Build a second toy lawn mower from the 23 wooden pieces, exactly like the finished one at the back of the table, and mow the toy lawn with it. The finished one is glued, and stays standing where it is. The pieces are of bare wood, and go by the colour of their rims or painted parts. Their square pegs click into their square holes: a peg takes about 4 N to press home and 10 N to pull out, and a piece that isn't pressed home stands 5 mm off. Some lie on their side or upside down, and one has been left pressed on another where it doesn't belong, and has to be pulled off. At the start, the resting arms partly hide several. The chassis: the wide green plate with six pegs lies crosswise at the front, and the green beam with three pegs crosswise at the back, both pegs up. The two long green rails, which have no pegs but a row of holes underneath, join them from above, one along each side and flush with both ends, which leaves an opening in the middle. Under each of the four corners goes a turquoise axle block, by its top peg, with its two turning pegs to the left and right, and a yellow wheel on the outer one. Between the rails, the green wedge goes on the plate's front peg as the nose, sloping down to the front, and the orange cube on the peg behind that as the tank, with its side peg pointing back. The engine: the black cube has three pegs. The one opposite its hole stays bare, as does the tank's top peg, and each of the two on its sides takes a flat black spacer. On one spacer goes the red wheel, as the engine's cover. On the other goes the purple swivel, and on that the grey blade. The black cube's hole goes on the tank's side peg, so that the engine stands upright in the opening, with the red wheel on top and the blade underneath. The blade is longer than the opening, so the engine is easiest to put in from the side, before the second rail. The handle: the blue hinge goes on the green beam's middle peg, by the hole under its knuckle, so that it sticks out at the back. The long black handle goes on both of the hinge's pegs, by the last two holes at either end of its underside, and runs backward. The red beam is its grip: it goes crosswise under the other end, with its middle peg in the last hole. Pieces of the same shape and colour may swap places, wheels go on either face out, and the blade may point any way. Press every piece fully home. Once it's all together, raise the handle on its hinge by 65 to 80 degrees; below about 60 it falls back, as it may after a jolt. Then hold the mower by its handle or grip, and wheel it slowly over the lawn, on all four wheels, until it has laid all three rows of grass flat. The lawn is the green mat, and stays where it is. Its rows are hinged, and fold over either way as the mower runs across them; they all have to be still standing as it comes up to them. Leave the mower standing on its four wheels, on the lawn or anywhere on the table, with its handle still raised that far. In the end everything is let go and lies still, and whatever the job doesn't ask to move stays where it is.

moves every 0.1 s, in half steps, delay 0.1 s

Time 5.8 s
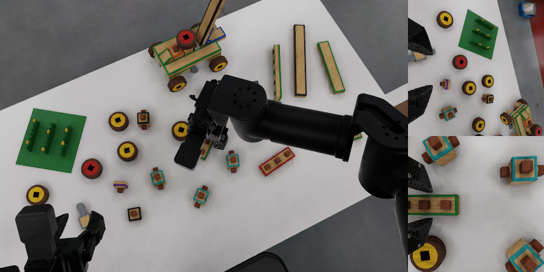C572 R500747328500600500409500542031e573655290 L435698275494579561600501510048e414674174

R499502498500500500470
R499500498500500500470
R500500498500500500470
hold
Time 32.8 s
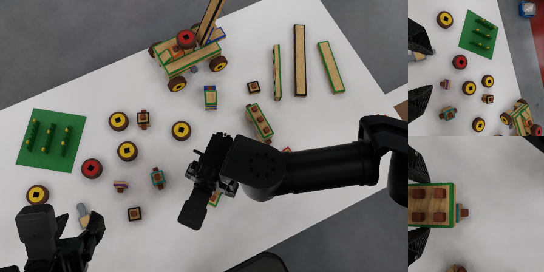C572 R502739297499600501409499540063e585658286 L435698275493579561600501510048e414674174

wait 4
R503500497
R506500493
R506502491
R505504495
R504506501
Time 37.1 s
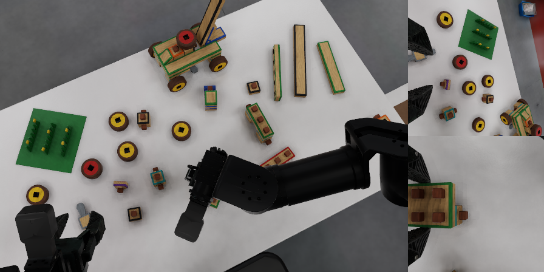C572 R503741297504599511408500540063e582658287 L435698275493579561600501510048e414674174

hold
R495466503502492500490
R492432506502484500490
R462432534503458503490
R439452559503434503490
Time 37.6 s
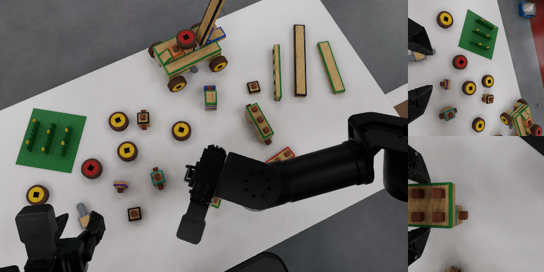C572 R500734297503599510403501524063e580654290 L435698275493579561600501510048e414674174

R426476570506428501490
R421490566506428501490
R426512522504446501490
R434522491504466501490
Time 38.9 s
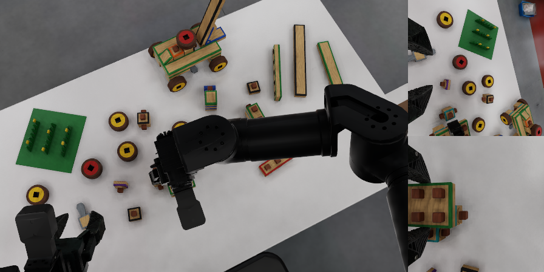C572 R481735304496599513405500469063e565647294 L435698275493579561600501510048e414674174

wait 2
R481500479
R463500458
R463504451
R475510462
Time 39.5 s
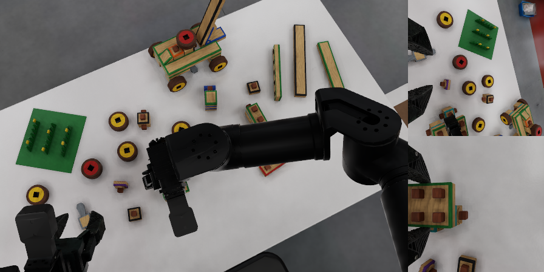C572 R475734299495599513405499469063e562648293 L435698275493579561600501510048e414674174

R490520483
R498526491
R503518497
R503508497
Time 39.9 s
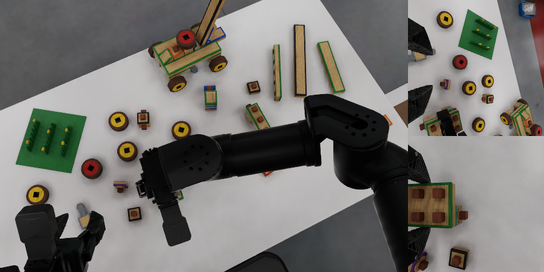C572 R474738297495599513405499469063e559649292 L435698275493579561600501510048e414674174

R500504498
R502504499
R500502498
R502502499
R502502499
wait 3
R500500498
R500502498
R500504498
R500506500
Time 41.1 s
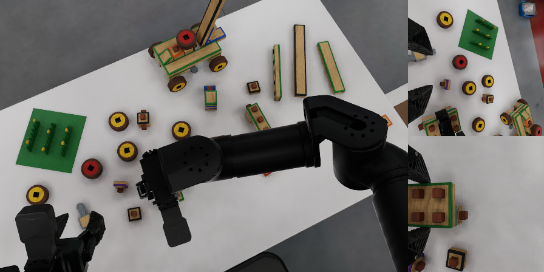C572 R474738296495599513405500468063e559650292 L435698275493579561600501510048e414674174

R501508502
R503508503
R502508499
R503510495
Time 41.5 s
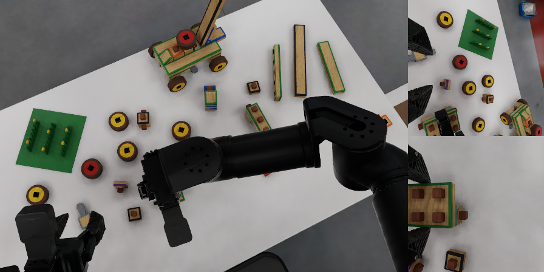C572 R475740296495599513405499469063e559650291 L435698275493579561600501510048e414674174

R499510496
R497508497
R496508499
R498508501
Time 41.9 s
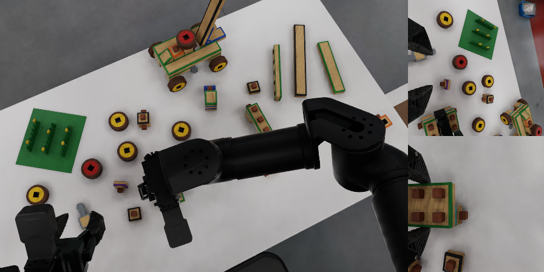C572 R474741296495599513405499469063e559651291 L435698275493579561600501510048e414674174

R500508502
R504508501
R504508499
R503508497
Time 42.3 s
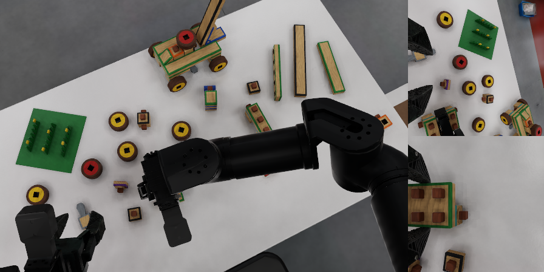C572 R474741296495599513405500469063e559651291 L435698275493579561600501510048e415675173

R503508497
R503506497
R503506497
R503506497
R503504497
R503504497
R500500500
hold
hold
R502498500
R502496500
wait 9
R500478500500508500490 L469516509506498500500
R500456500500514500490 L438532517514496502500
R499462504501538502490 L414546521516490500500e549540453
R502480507501558502490 L405548523518488501500e513500419
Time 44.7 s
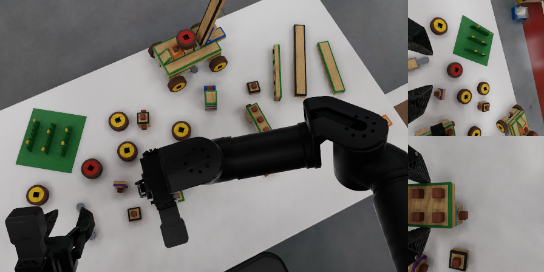C572 R475735298497599514402500483063e559652291 L425704278491574567599501512048e419678169

R508496500500570502490 L404544521519490505500e488474410
R509500498500574502490 L415548515517492504500e489474423
R507502498498574501490 L461538500506496501500
R507502498498574501490 L494522492
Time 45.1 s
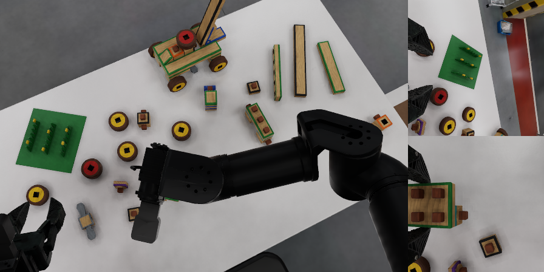C572 R478734299505599514406500535063e557657288 L409711282485566574598502519048e420677158

R506504501500576502490 L502504499
R506506501500574502490
R504510499500570500490e446494486
R502510500500568500490e443488487
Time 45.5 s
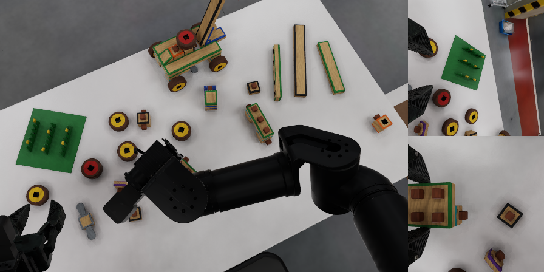C572 R481735300511599508438500579063e550661283 L409711282485566574598501518048e420676157

R499524506502544499490
R498546501502524500490
R501538494500512500490
R502516492
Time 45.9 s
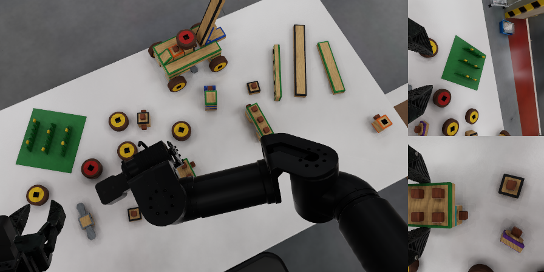C572 R481741300513599507457499590063e544661280 L409711282485566574598501518048e420676157

hold
hold
hold
R500500500500500500517
R500500500500500500517
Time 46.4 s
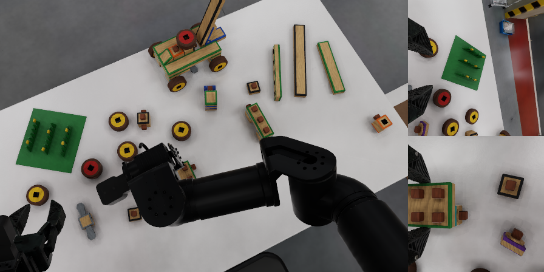C572 R481741300513599507457499590063e544662279 L409711282485566574598501518048e420676157

R500500500500500500515
R500500500500500500508
R498488500
R498478500e496476515
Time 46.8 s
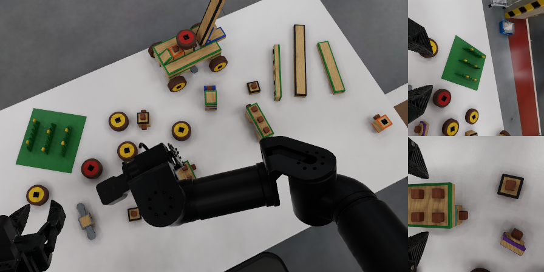C572 R481741300513599507458499591079e543661280 L409711282485566574598501518047e420676157

R494458500e494462525
R493440504
R493460504
R497486503
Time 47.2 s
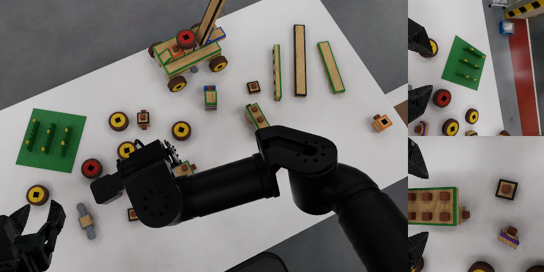C572 R479732300512599507457499590079e542656283 L409711282485566574598501518047e420676157

hold
hold
hold
R517494529501508504469
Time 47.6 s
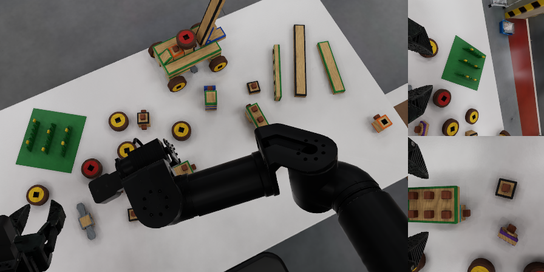C572 R479732300512599507457499590079e544656284 L409711282485566574598501518047e420676157

R532488560504516509469
R553486590507528514473
R564484597510534519487
R578486605511542523500
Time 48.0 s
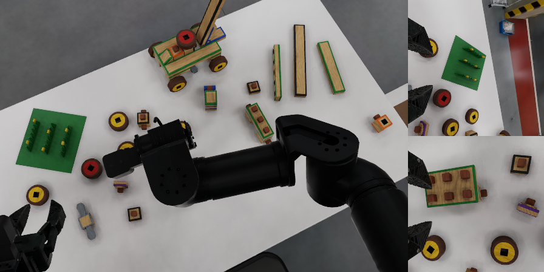C572 R488729315504599511473491596048e554657286 L409711282485566574598501518047e420676157

R587488605512546526500
R598492602512550526500
R602496594511550528500
R610500588511552528500
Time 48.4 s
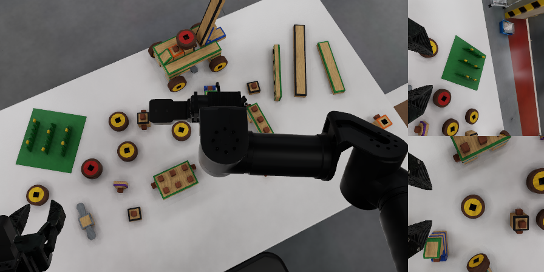C572 R505727336490597521508479598048e571664284 L409711282485566574598501518047e420676157

R615504581511552530500
R619506574513552530500
R623510569513552530500
R625514559511552530500
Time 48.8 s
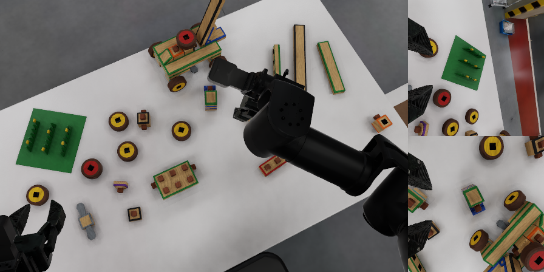C572 R528727352481591537546475585048e583675272 L409711282485566574598501518047e420676157

R625518551510554532500
R629522544510554532500e487558412
R631524538510552532500
R636530527511552530500
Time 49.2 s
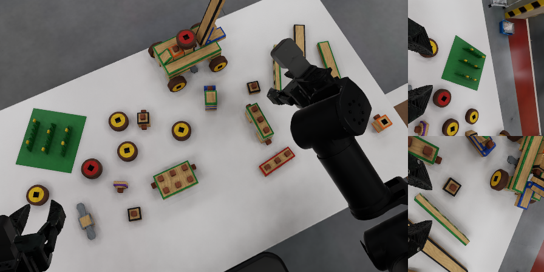C572 R553730363479582552578482560048e584685257 L409711282485566574598501518047e420676157

R638532519513552530500
R632534507511548528500
R626536499508544525500e496514458
R609532495505534520500e514508469
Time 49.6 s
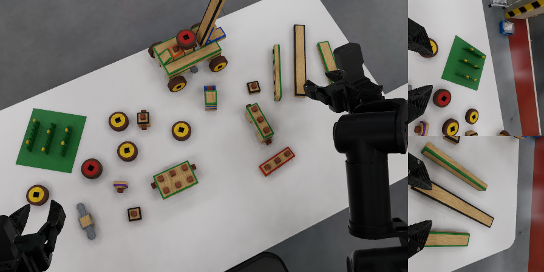C572 R577735366483573566595495530048e580690247 L409711282485566574598501518047e420676157

R599526492505526514500
R557516494502514507500
R520510495
hold
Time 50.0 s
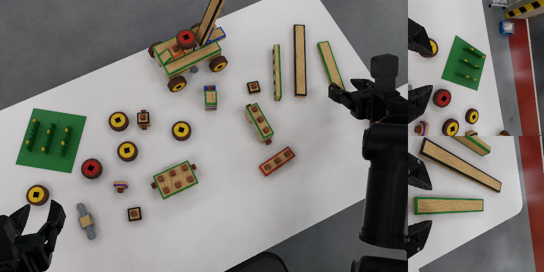C572 R590739365487571569598500519048e581691244 L409711282485566574598501518047e420676157

hold
R498514514
R496530530502498500500
R494538538
R494538538e515488529
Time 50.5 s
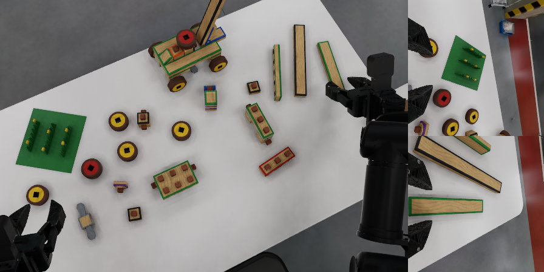C572 R589744370486571569598500520048e581690246 L409711282485566574598501518047e420676157

R495526528e521488522
R502518517
R501508511
R498504508
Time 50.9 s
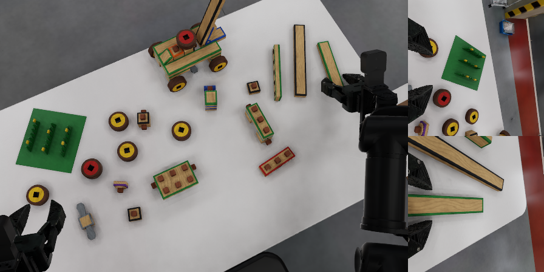C572 R588748374486571569598500520048e583689250 L409711282485566574598501518047e420676157

R499500506500500498460
R500500502500500498460e515498500
R500500502500500500460e515498500
R507502498499500498470
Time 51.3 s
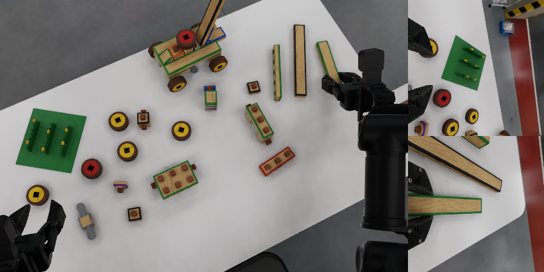C572 R588748375486571569598500520031e583688250 L409711282485566574598501518047e420676157

R504502499500500500470
R502502499500500500470
hold
hold
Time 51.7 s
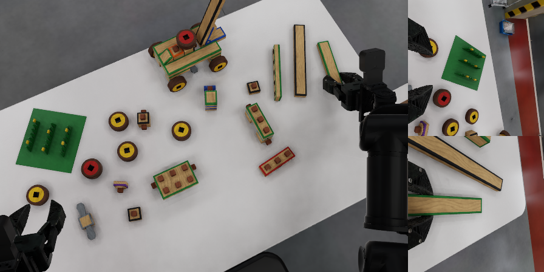C572 R588748375486571569598500520031e586688250 L409711282485566574598501518047e420676157

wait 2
R497470497500492500490
R493438494500484500490
R468422479502458499490
R442428460502436499490
R426446435501426496490
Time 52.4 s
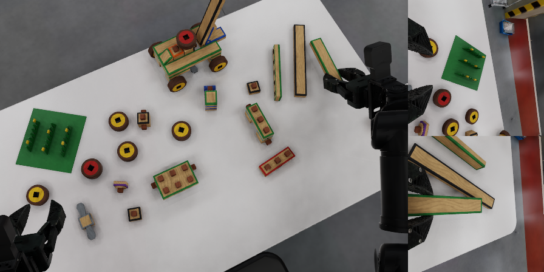C572 R581736369466571562589502546031e595685249 L409711282485566574598501518047e420676157

R414452424503424497490
R405460418503422497490e580458494
R404466417501424496490e567454511
R404470415501424496490
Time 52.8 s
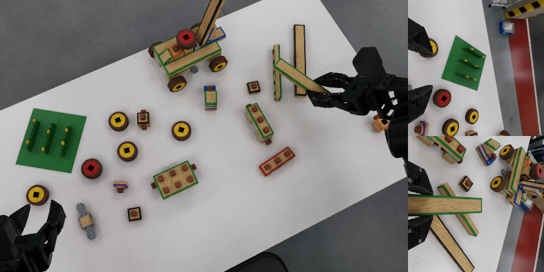C572 R561727354439570536552501586031e610678248 L409711282485566574598501518047e420676157

R400472416501422496490
R400478416500422498490
R398476422502422499490
R412492432502424500490
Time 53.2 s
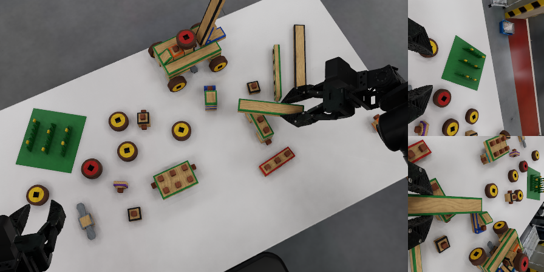C572 R540722335429571498498501600031e613672256 L409711282485566574598501518047e420676157

R424502443502428500490
R452530469502448499490
R470548488502464500490
R488536497500484500490
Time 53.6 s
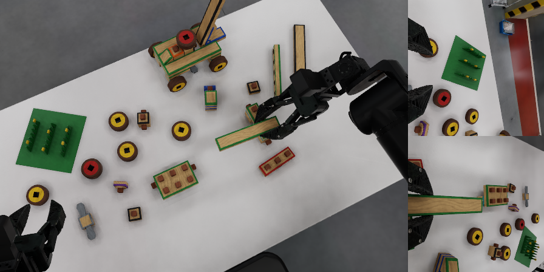C572 R530728327435571471459499591031e606670266 L409711282485566574598501518047e420676157

R493510502e495494513
R497494503e504492507
R501496502
R500496502
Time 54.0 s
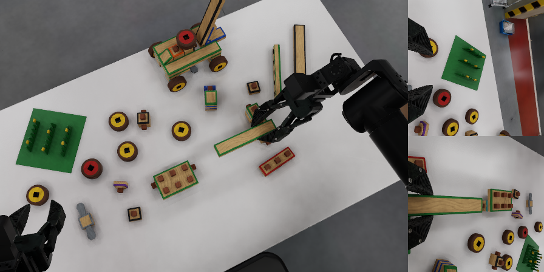C572 R529729327436571470458500591031e603670268 L409711282485566574598501518047e420676157

R500496502
R500496502
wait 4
R500508502
R498516501
R498520500
R498518500
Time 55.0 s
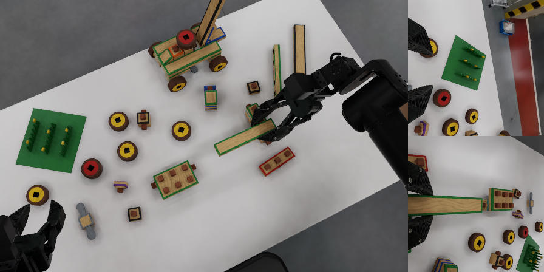C572 R529731328436571470457499590031e603670269 L409711282485566574598501518047e420676157

R498510500
R498504500e502494507
Re502492507
hold
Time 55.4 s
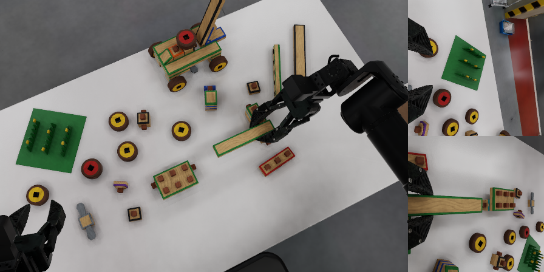C572 R529732328436571470457499590031e602670269 L409711282485566574598501518047e420676157

hold
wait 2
R500504500499500498490
R500506500
R500508500
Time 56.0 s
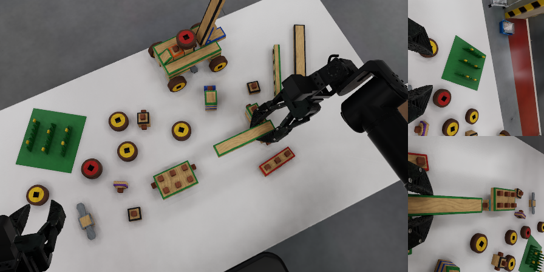C572 R529732328436571470457500590031e603670269 L409711282485566574598501518047e420676157

R503510497
R501510494
R499512496
R497512497e501494504
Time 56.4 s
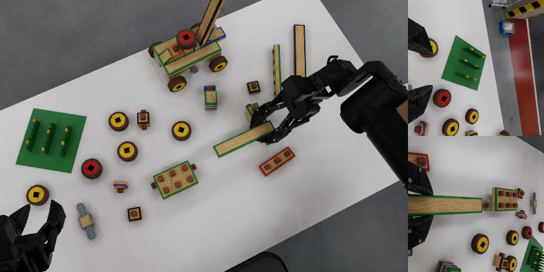C572 R529734327436571470457500590031e602670269 L409711282485566574598501518047e420676157

R498512500e500494508
R504510501
R506510501
R506510500
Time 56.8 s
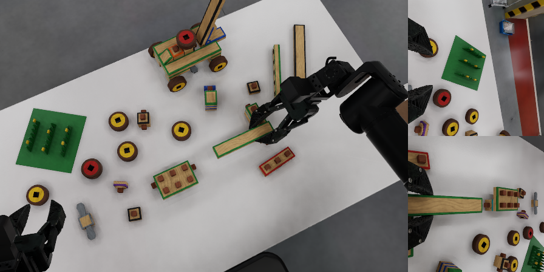C572 R529735328436571470457499590031e602669270 L409711282485566574598501518047e420676157

R505510497
R505510497
R501508496
R501510496
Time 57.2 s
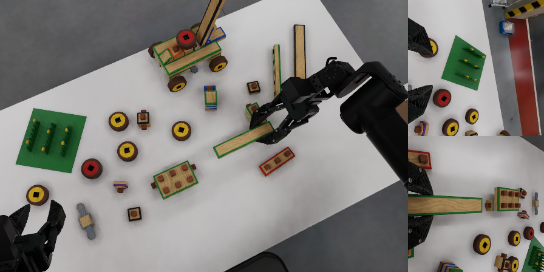C572 R529736328436571470457499590031e602669270 L409711282485566574598501518047e420676157

R501512496
R501512496
R501512496
R503510497
R503508497
R503506497
R500500500500500500490
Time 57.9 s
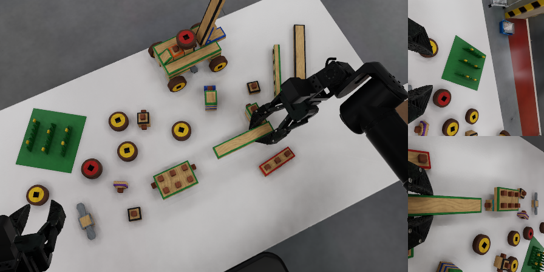C572 R529736328436571470457499590031e602669270 L409711282485566574598501518047e420676157

hold
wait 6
R500466500
R500430500
R488396505504506507490
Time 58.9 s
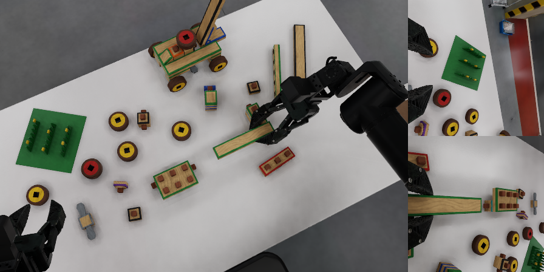C572 R529730327436571470457500590031e605669269 L409711282485566574598501518047e420676157

R478388507507514514490
R428412506510528527490
R386438508511540538490
R364456492506544541490
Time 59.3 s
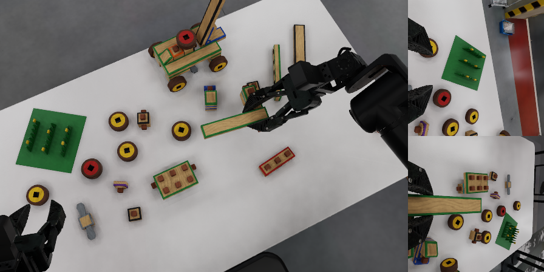C572 R515712331420559489478488597031e608670263 L409711282485566574598501518047e420676157

R360458489501546537490
R358458480495554536490
R358458474491560535490
R375470447483566527490
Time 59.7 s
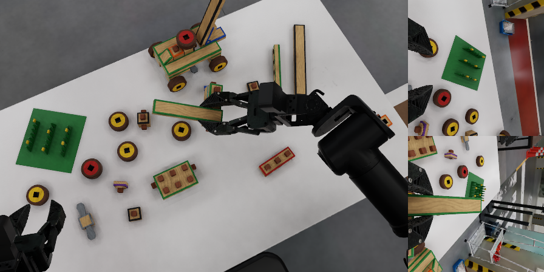C572 R489706331411539525522489597031e598684247 L409711282485566574598501518047e420676157

R391478426476570521490e389562377
R423486389470568511490e391542362
R451496361467564502490
R481492349469554492490
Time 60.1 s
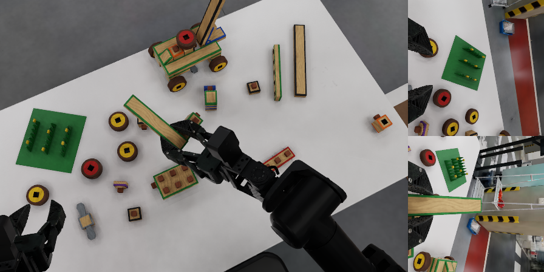C572 R476706314433544560569505572031e579693226 L409711282485566574598501518047e420676157

R497488344468546488490
R526500352473540475490
R545516340473542462490
R542562368478532465490
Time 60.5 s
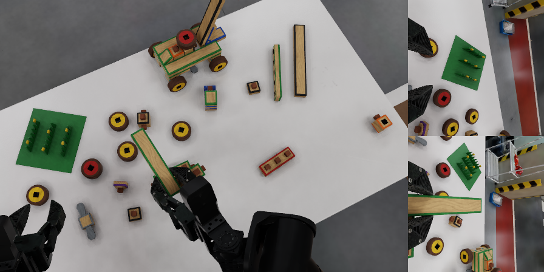C572 R477707292454559566585508552031e572694214 L409711282485566574598501518047e420676157

R539606396481524468490
R515620436488508482490e556500523
R505604481495500495490e565502552
R507556504
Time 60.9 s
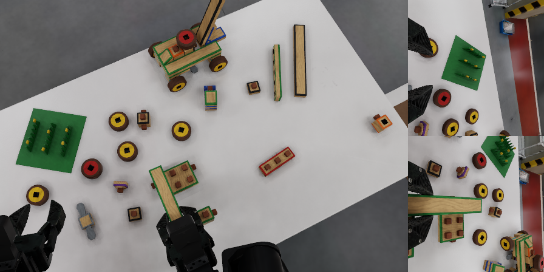C572 R481726279469570565591502542031e576693214 L409711282485566574598501518047e420676157

R506516501
R500496502
R500496502
R500496502
R500496502
R500496502
hold
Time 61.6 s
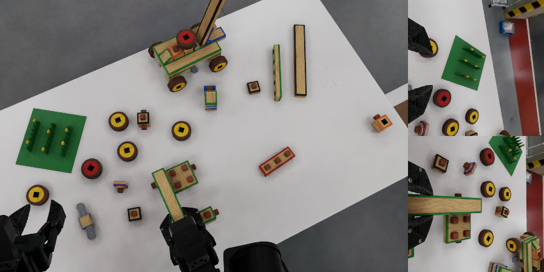C572 R481729279469570564590501543031e580693217 L409711282485566574598501518047e420676157

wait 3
R500510502502500499490
R498518501
R499524498
R500518498e510500525
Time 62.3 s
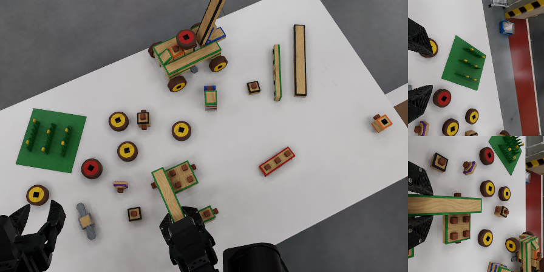C572 R481731279469569565590500543031e581693218 L409711282485566574598501518047e420676157

R500510500e508500525
R500506502
hold
hold
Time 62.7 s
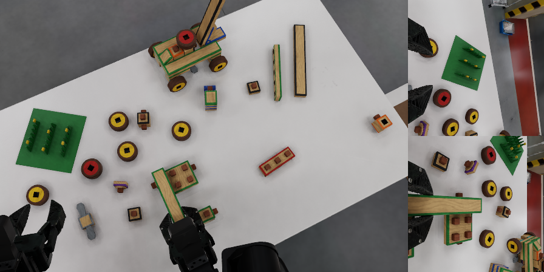C572 R481732280469569566590500543031e582693221 L409711282485566574598501518047e420676157

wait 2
R500500498
R500502498
R500506498
R500508498
R502510499
R505512497
